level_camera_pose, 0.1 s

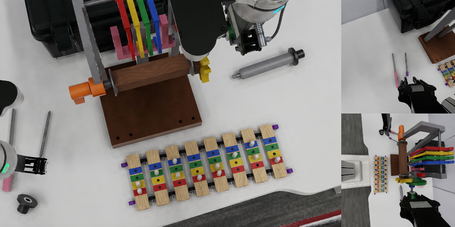R 91 573 329, -3 97 25, -26 -25 93, 20. L -240 763 180, 2 98 18, 100 0 -10, 28. Camera 822, 0 94 34, 100 0 0
R523643332497597525474475593020 L440691295502598518600500490028

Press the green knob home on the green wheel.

R523643332496597525474475593007 L440691295502598518600500490029
